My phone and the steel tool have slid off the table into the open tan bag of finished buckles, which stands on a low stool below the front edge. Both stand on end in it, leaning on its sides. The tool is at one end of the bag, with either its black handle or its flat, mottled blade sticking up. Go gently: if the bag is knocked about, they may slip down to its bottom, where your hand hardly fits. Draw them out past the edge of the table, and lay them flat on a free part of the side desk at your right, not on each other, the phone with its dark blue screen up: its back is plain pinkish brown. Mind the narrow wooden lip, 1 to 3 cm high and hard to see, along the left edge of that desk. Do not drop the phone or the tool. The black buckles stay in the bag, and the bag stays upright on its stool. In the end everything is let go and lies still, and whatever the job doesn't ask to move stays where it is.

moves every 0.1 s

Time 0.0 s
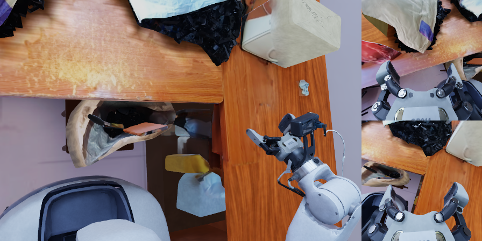C560 R635635274477559577595497531127e631624154 L462629290517561577598501478126e466617168

R486506504498497498485
R473512507497493496485
R465513510496491496490
R476509507497494498500
R475507505498494498486
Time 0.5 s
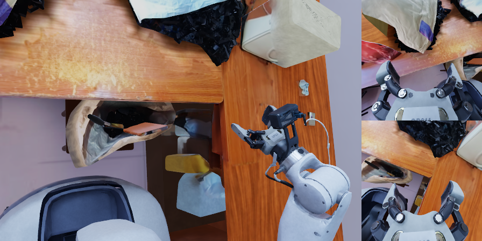C560 R624640277473564571591494541110e633626159 L462629290517561577598501478126e466617168

R470511504497493497486
R464512504496492497491
R475508503497494498500
R475508502498494498487e508500511
R470511501497493497487e508500513
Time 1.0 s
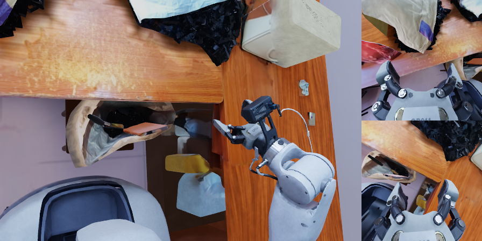C560 R610645279468570564586492551092e634627165 L462629290517561577598501478126e466617168

R463512500496491497491
R475507501497494499500
R475507500498495499487
R470511499497493497487
R463512498496491497492e504501519
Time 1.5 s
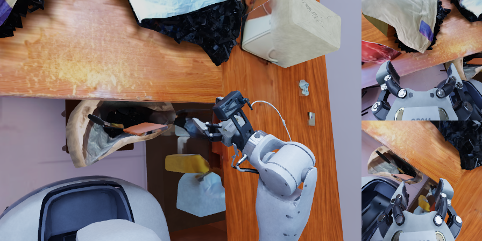C560 R595650279464575556579492561076e634628172 L462629290517561577598501478126e466617168

R475507499498494498500e508499515
R476508498498494497487
R470511497497493497487
R463512496497492497492
R475508498498495498500e501500515
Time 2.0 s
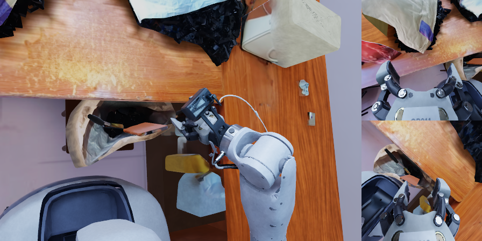C560 R582654279462579549571491570063e634629179 L462629290517561577598501478126e466617168

R475509497498495498487e502499516
R471512496498493496487
R465513494497492496492
R476508497498494498500
R476509497498494498486
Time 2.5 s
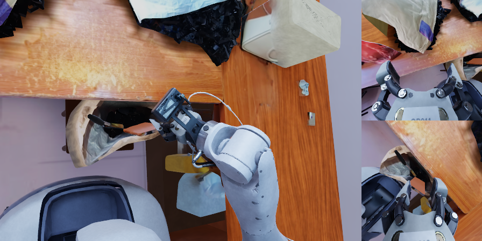C560 R568660277461583541563491578049e631630187 L462629290517561577598501478126e466617168

R472514495498493496486e493500519
R466515493498492495491e491499522
R478510496499495496500
R477511496499494496493
R473516495498493494493
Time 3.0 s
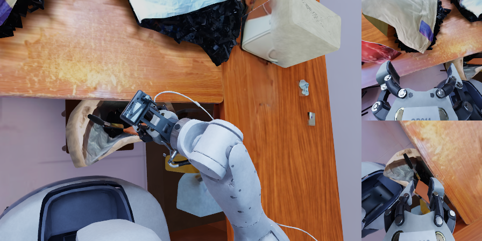C560 R555667275463587534553490584034e626630195 L462629290517561577598501478126e466617168

R469518493498492494495
R478512495499495496500e491498514
R484512496500496496500e495497513
R486512497501495495500
R486512496500496496500
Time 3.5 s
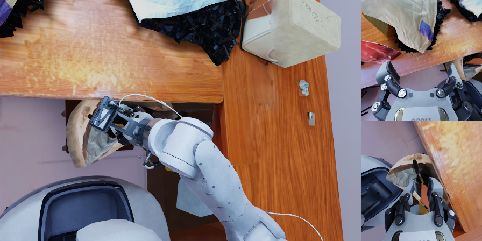C560 R545674273468590529544487589031e620629201 L462629290517561577598501478126e466617168

R488509497500497497500
R491507498500497497500
R492506499500497498500
R494505500
R495504499501499498500
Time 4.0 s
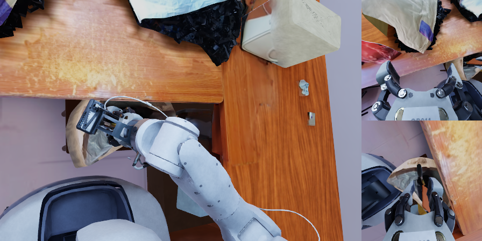C560 R541677272470591528540485590031e617629203 L462629290517561577598501478126e466617168

R495503499e500497508
R494504499500498499500e501497510
R496504500500498498500
R497503499
hold
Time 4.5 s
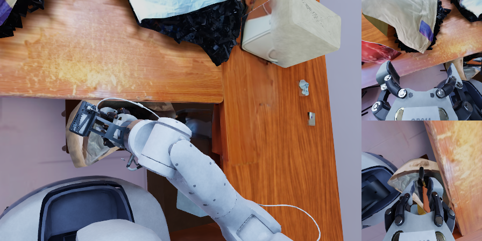C560 R539678272472592527538485591031e616628205 L462629290517561577598501478126e466617168

hold
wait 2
R499508503
R497517505
R498513503
R498511502
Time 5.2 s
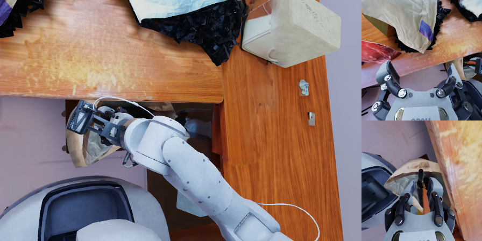C560 R538683273472592527538484591031e616628206 L462629290517561577598501478126e466617168

R497512504
R498514503
R499508501
R499506501
R498506502
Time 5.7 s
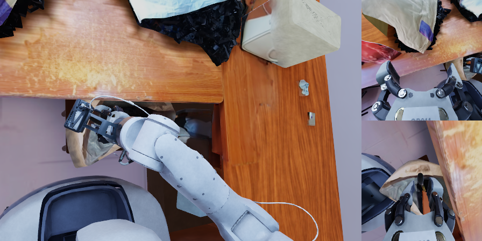C560 R537688275472592527538484591031e614628206 L462629290517561577598501478126e466617168

R498506502
R498505502
R498506502
R499506501
R499505501
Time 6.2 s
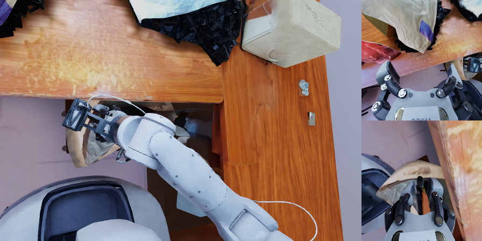C560 R537691275472592527538484591031e613628207 L462629290517561577598501478126e466617168

R499503501500500500468
R499501500500500500468
R499500500500500500481
R499500500500500500484
R499500500500499500484
R499500500500499500484
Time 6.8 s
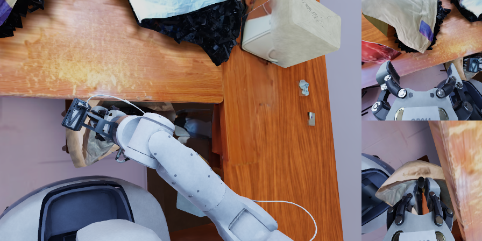C560 R537692275473592527538484591017e613628207 L462629290517561577598501478126e466617168

hold
hold
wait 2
R502491500
R505482500500501501490
R507473501501503505490
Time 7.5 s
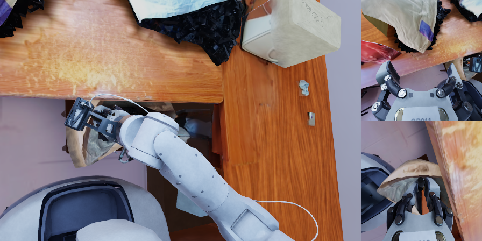C560 R538687275472592527539485591016e615628207 L462629290517561577598501478126e466617168

R508470500501505508490
R509466499500505507490
R507462499500504507490
R505457499501504507490
R505455498501504506490
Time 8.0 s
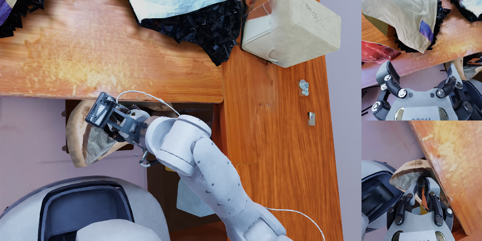C560 R542669274464588530547489588016e621628203 L462629290517561577598501478126e466617168

R504454497500503505490
R504453497500503505490
R504453498501503506490e511495510
R503452499502503506490e521489522
R506453500502503505490
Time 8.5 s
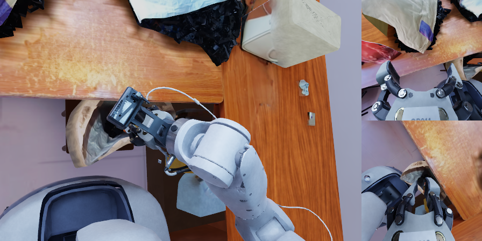C560 R544647272458585531554495584016e626626208 L462629290517561577598501478126e466617168

R505452499502503505490
R503470501503501502490e524478529
R501488503503499500490e510490513
R499497500
R499498500
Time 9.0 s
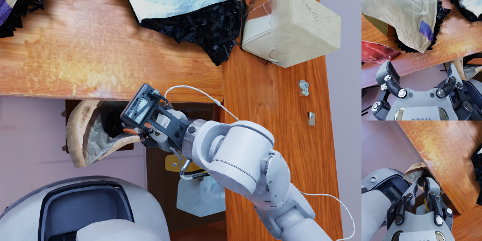C560 R546638271457584534555495583016e636619216 L462629290517561577598501478126e466617168

R500498500
R499498500
R499498500
hold
R507484513504501508490
R515469526507503515490
R528465534509505516490e539488490
R532467533509504515490e541485487
R534475528508504510490
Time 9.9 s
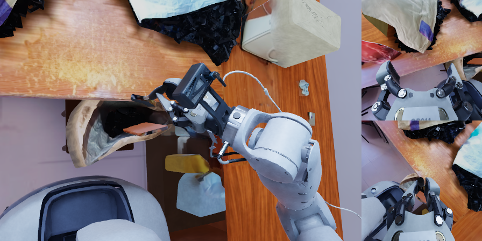C560 R556623284440565546559497581016e649615211 L462629290517561577598501478126e466617168

R531482522506503508490
R529486519506502507490
R520492514504502504490
R522495513503502502490
R527493514504501503490
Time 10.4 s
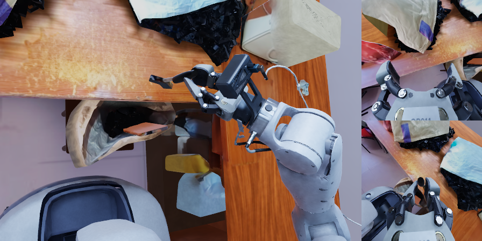C560 R567616291435554553561495579016e658612205 L462629290517561577598501478126e466617168

R535493518505503503490
R524497512503502502490
R524500510503502501490
R530499512504502501490
R537500515504502500490
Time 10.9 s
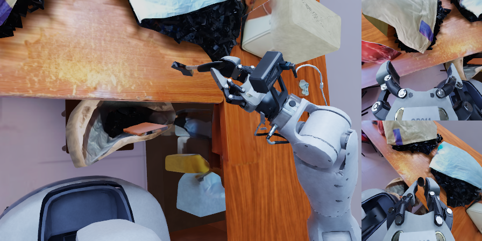C560 R582613297435547559563490577016e665607198 L462629290517561577598501478126e466617168

R525501510503502499490e506498490
R526503508503502499490e505499489
R531503508503501499490
R539505512503503498490
R526504508502502499490
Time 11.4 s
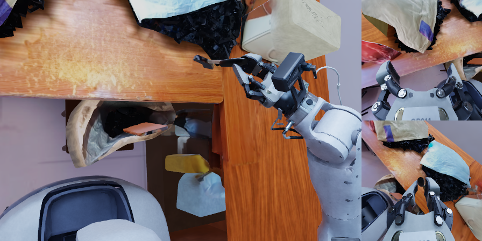C560 R596614301437545563564484575016e669604193 L462629290517561577598501478126e466617168

R526506506502502498490
R532506507503502497490
R539508509504503496490
R526507506502502498490
R526509504501502498490
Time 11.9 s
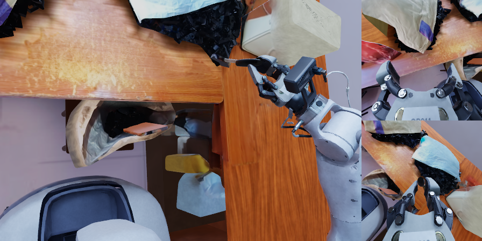C560 R609616304440544567565478572016e672601188 L462629290517561577598501478126e466617168

R532509505503502497490
R539511507503503495490e501501489
R526508504502502497490e499503493
R525507504502503498490
R531511504502503497490
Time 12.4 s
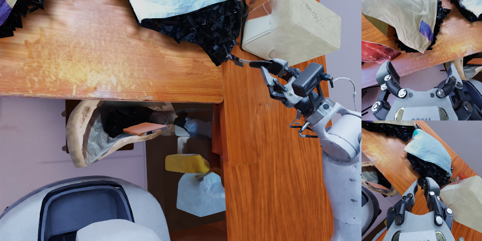C560 R624620305445544571566470569016e673601184 L462629290517561577598501478126e466617168

R538514505502503496490
R525510503502502497490
R525510502502503498490
R530512502503504498490
R538516503502505497490
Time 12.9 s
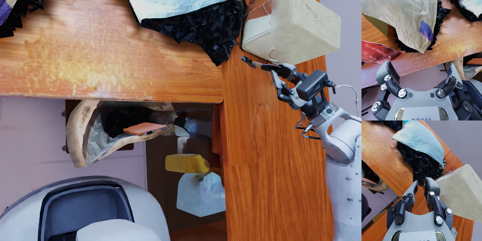C560 R638625307451543576567463564016e673601180 L462629290517561577598501478126e466617168

R525511501501503498490
R525511501502504499490
R529514500503505500490e502497492
R536519500502506500490e502497492
R525515499501504499490
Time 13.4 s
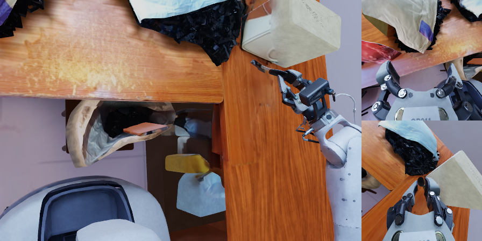C560 R651631306456540580570459559016e673600177 L462629290517561577598501478126e466617168

R523515499501504501490
R527518498502505503490
R524517498501505502490
R519515487499503498490
R518514477499502495490
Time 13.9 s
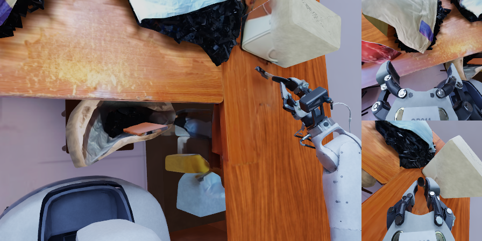C560 R662639303462539584573458553016e671602173 L462629290517561577598501478126e466617168

R513511482499502496490
R510510480499502495490
R512510474499503493490
R510511476498503495490
R513513477498503494490
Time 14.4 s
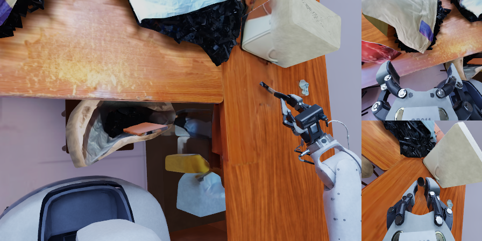C560 R667643292469543585571452551016e670601163 L462629290517561577598501478126e466617168

R518519474497504491490
R516518478497504493490
R517522479496504493490
R523528477496505491490
R518525481496504493490
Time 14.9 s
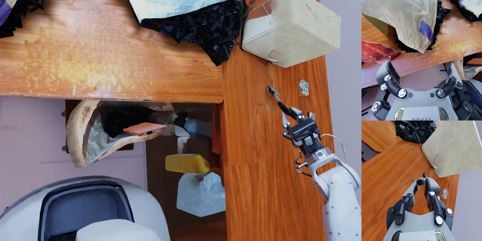C560 R674649284480547586567443547018e667600155 L462629290517561577598501478126e466617168

R518527483495504493490
R523532482495506491490
R517527485495505494490
R516527487495504494490
R520529490496505492490
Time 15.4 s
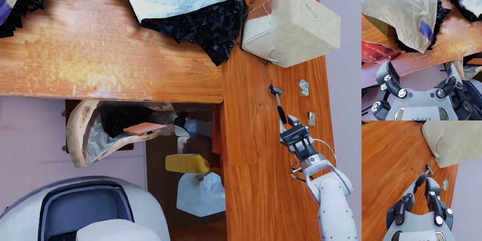C560 R682658279493552585563436544019e666600153 L462629290517561577598501478126e466617168

R515524491497504495490
R512520494497503496490
R514520496497504495490
R514520497497504495490
R508513498499502497487
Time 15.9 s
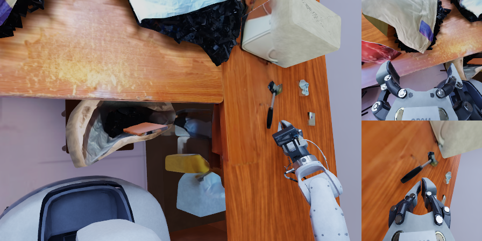C560 R688666277502555584560433543000e665601155 L462629290517561577598501478126e466617168

R507509499499502497500
R508509500499502497500
R500500500500500500500
R500500500500500500500
hold
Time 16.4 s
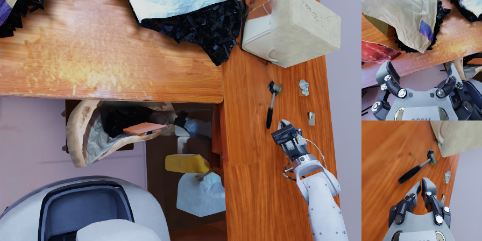C560 R689667278504554584560431542000e665602155 L462629290517561577598501478126e466617168

R502504498
R502503498
R502503498
R502502499
R501501499
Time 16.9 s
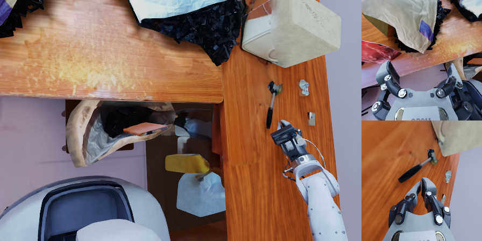C560 R690668278504555584560431542000e666602156 L462629290517561577598501478126e466617168

hold
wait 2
R493489518495496497514
R486478536490492493508
R479470540492490493510
R475476531493491495505
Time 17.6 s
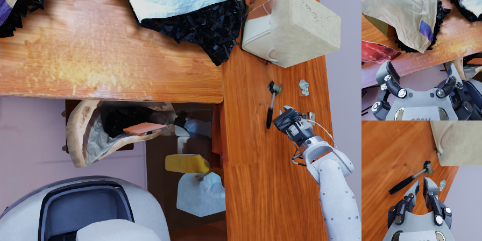C560 R685661289501565576550434556010e672599166 L462629290517561577598501478126e466617168

R474483524493492496500
R470484521494491496508
R467486516495491496508
R465488514495491497505
R463490509495491498508
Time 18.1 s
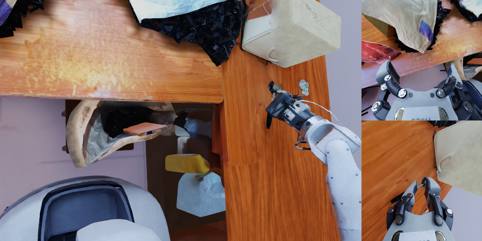C560 R670655297495574567536439570019e676595177 L462629290517561577598501478126e466617168

R462492506495492497507
R461494504495492498505
R475495504498495499500
R476496501498495499507e503493510
R468498497497493499506e503493512
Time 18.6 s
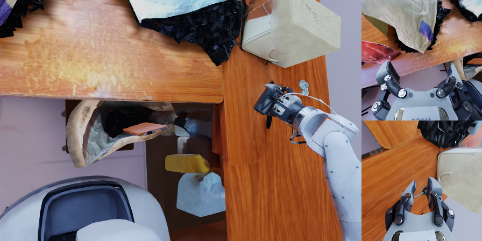C560 R657653299491579561527443578027e677594184 L462629290517561577598501478126e466617168

R461497497496492498500
R475498498497495499500
R474498498499495500507
R469501494497494500507e499499511
R461502492496493500500e498500514
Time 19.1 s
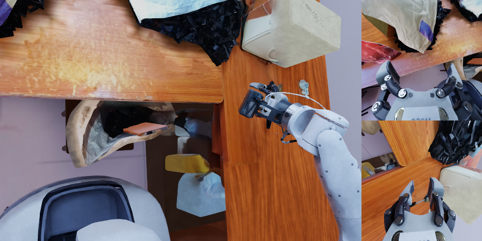C560 R640654297487583554517448584036e676595189 L462629290517561577598501478126e466617168

R478499497498496499500
R475500495498495500505
R469502491497494499505
R461503489496493500500e494505513
R475501494498496500500e500496511
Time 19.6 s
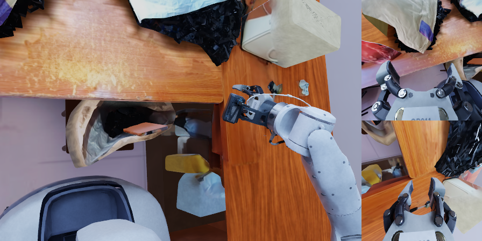C560 R626655293483586548508453588040e674597194 L462629290517561577598501478126e466617168

R478501493498495499500
R472504489496494498500
R463505486496493499500
R476502492498496501500e497500510
R477503491497496500500e498497512
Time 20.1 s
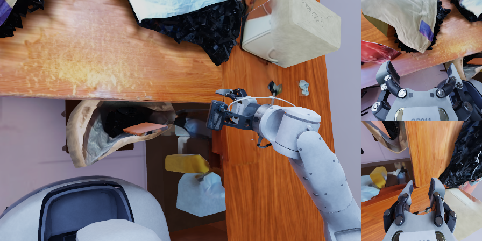C560 R614657289482589542500458591040e671600199 L462629290517561577598501478126e466617168

R473505488496494498500
R464506484495492499500
R477503491497496500500
R478504490497496499500
R474507485495494498500e492500516
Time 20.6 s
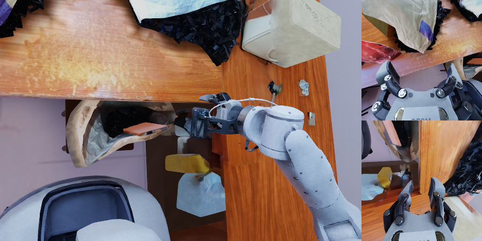C560 R604660284482592534492464593040e667603203 L462629290517561577598501478126e466617168

R466509480494493498500e490500520
R482504490498496498500
R480506488496495498500
R476509483494494497500
R472510481494493497500e487499520
